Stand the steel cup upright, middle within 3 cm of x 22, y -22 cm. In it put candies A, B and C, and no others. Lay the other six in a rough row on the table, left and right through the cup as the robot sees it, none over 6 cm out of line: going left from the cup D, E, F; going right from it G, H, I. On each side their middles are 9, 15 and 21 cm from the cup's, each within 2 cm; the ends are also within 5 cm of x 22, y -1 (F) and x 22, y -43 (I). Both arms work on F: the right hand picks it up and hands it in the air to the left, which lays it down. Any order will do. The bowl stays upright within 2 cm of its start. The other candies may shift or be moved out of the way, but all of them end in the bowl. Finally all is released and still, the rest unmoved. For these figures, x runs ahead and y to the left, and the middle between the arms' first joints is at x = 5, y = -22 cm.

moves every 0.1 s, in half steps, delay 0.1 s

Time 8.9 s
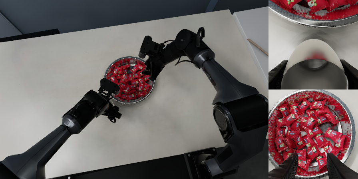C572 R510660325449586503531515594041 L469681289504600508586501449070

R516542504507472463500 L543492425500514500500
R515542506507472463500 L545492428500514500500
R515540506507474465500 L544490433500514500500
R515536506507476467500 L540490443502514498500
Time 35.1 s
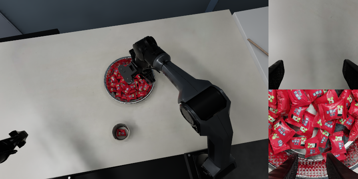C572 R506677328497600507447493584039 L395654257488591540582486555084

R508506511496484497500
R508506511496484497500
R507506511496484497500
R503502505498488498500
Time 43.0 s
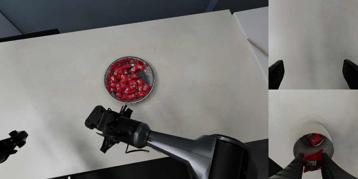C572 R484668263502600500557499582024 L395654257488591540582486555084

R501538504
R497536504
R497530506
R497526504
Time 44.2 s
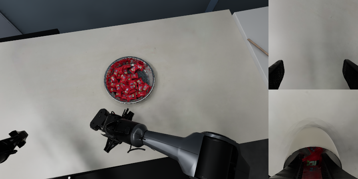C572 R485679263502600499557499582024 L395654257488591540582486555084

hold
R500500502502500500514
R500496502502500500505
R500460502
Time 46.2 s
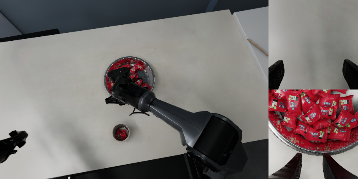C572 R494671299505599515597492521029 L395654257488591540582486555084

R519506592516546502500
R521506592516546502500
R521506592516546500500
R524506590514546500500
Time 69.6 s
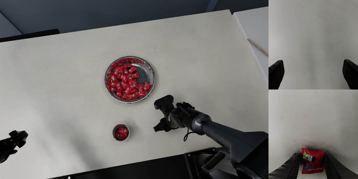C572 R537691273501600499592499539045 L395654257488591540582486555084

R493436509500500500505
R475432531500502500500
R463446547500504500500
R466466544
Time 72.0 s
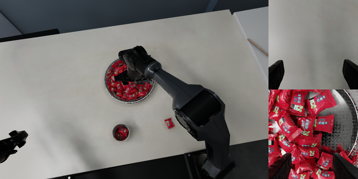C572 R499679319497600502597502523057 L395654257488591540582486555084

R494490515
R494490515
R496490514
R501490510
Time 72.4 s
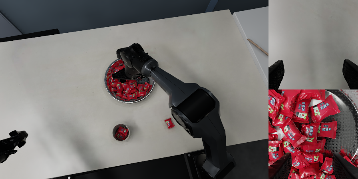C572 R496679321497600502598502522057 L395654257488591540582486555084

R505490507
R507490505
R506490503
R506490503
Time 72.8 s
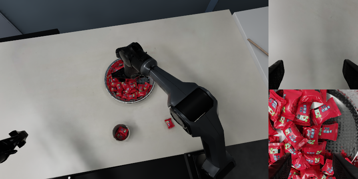C572 R496679322497600502598502522057 L395654257488591540582486555084

R506490503
R506492503
R504492503
R502494502
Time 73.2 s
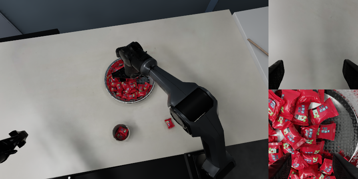C572 R497679322499600502598501522057 L395654257488591540582486555084

R500496502
hold
hold
hold
R500504500514500504486
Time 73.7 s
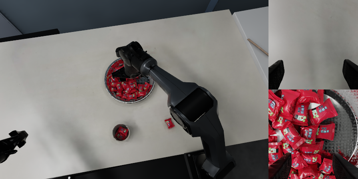C572 R497678322499600502598500522057 L395654257488591540582486555084

R500510500523500505486
R501516504533502507492
R503518510537502507500
R505518511539502510500
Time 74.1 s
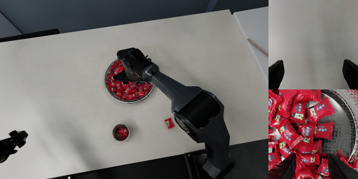C572 R498680321499599510598499522045 L395654257488591540582486555084

R503516508539500510500
R499524510527500508500
R494532513515500506500
R492530511507500505500
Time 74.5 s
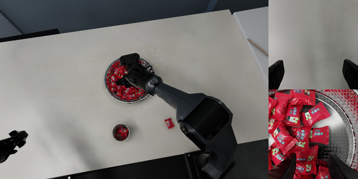C572 R499683322497596529598497521045 L395654257488591540582486555084

R495530507
R511524506
R523518507
R533514509
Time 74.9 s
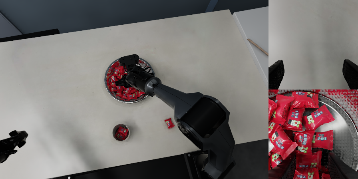C572 R499686323495595532598498521045 L395654257488591540582486555084

R539508512
R537504511
R537502511
R523502507
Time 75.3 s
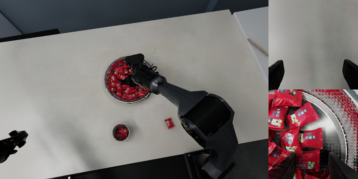C572 R505687325496595532598497522045 L395654257488591540582486555084

R512502504
R498480498493500503500
R493458493490500501500
R491454493476502499500
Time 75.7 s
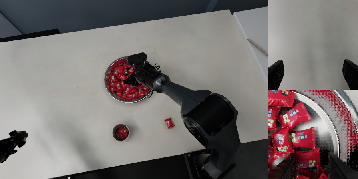C572 R507687326496595532597497523045 L395654257488591540582486555084

R491460493464502495500
R493472491454500494500
R494486485447500492500
R500500484460500494500
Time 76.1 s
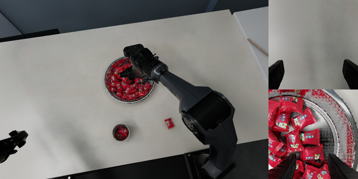C572 R504678326497598518597498522045 L395654257488591540582486555084

R502506484476500497500
R503510490490500501500
R501508496
R500508498
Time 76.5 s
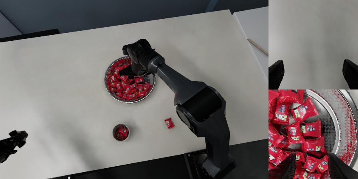C572 R504677324501600503597498523045 L395654257488591540582486555084

R500508498
R500508498
R500506498
R502504498
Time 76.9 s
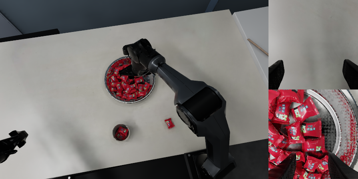C572 R504678324500600502597500523045 L395654257488591540582486555084

R502504498
hold
hold
hold
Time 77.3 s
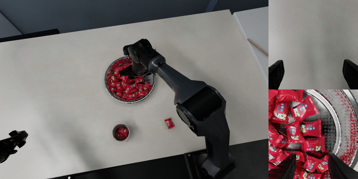C572 R504678324500600501597500523045 L395654257488591540582486555084

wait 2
R499518504498494498506
R501534506497488495506
R501540508495486495500
R499532510498490498500
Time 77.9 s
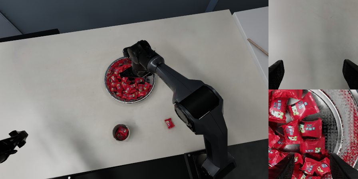C572 R505682323502600498597499526049 L395654257488591540582486555084

R496522512
R496516512
R494514511
R497516510
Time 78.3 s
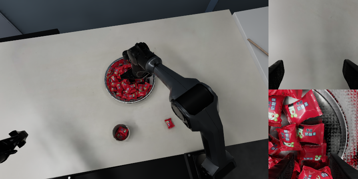C572 R505686324503600497596498529050 L395654257488591540582486555084

R497518506
R499518506
R499514506
R497508506
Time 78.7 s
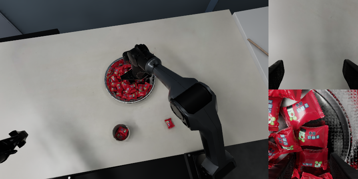C572 R505689324503600497596498529050 L395654257488591540582486555084

R497502506
R497500506
R497500506
R497500506
R497500504
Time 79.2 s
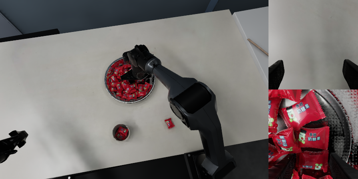C572 R505690324503600497596498529050 L395654257488591540582486555084

hold
hold
hold
hold
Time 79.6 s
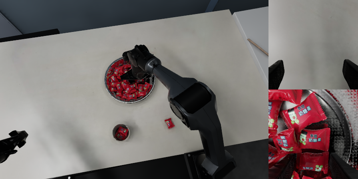C572 R505690325502600498596498529050 L395654257488591540582486555084

R500500500500500500495
R500500500500500500495
R500500500500500500492
R500500500500500500492
R500500500500500500492
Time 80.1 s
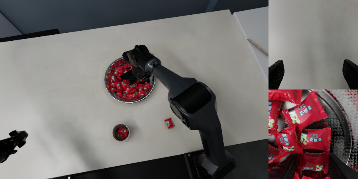C572 R505690325502600498596498529043 L395654257488591540582486555084

R500500500500500500492
R500500500500500500495
R500500500500500500495
R502460500506500503506
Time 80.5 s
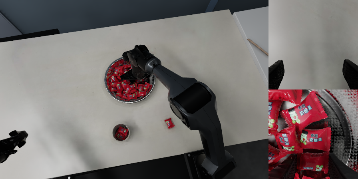C572 R505690325502600498596498529042 L395654257488591540582486555084

R506420501509500507500
R509394495511498508500
R512386490513496508500
R522424459506484503500
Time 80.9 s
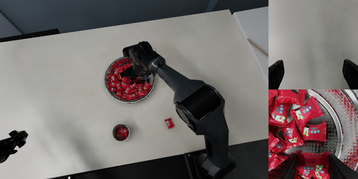C572 R505679325498600504596501529042 L395654257488591540582486555084

R528460431500474500500
R523486439498478498500
R519500438498476498500
R514504433500472500500
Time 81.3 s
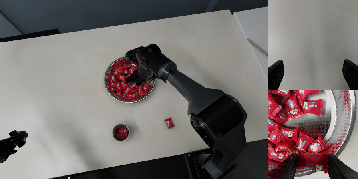C572 R510673317499600503593500538042 L395654257488591540582486555084

R514506431500470500500
R514508427500468500500
R515508425502468500500
R514506429502470500500
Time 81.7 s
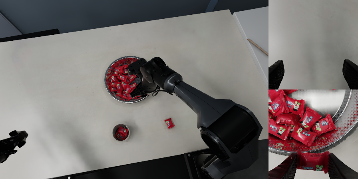C572 R513675304500600502585499553042 L395654257488591540582486555084

R514508427500468500500
R517508426500468500500
R514508429500468500500
R514510427500468500500
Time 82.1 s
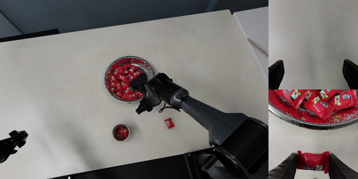C572 R517677291501600501574499567042 L395654257488591540582486555084

R517510426500468500500
R516510430500470500500
R515516434500472500500
R513520439500474500500
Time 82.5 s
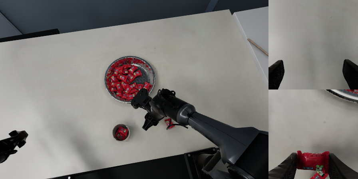C572 R521679279502600499562499579042 L395654257488591540582486555084

R510522447500478500500
R505514466500484502500
R500518484502490502500
R497520493502494502500
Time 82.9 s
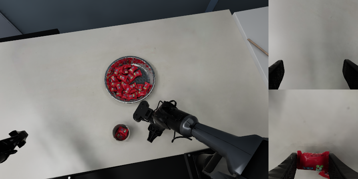C572 R523683271503600499553500585042 L395654257488591540582486555084

R497524495
R497526495
R499524494
R499520494
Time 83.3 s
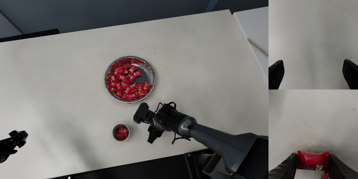C572 R523687271502600500552499586042 L395654257488591540582486555084

R499520496
R499520496
R499518496
R499510496
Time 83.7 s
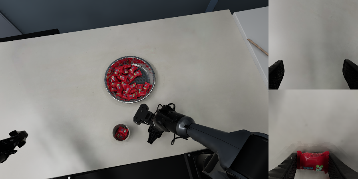C572 R523690270502600500551499586042 L395654257488591540582486555084

R499506496
R499504496
R501502496
R501502496
R501502496
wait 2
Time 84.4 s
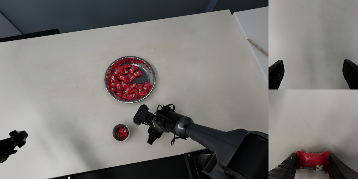C572 R522690270501600500551499586042 L395654257488591540582486555084

hold
hold
R500498500500498500514
R500498500500498500510
R497468504500496500505
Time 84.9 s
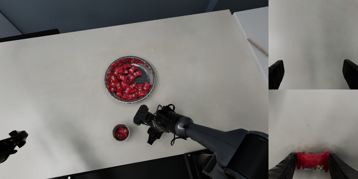C572 R523691270502600500551500586046 L395654257488591540582486555084

R495438509
R481432534500486500500
R472440555500476500500
R468462572502466500500
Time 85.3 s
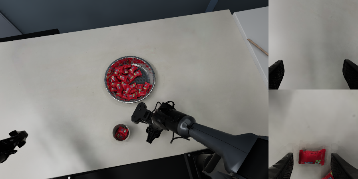C572 R521685271501600500548500588052 L395654257488591540582486555084

R465478578502464498500
R473490565500470498500
R473492565500470498500
R472490571500468498500
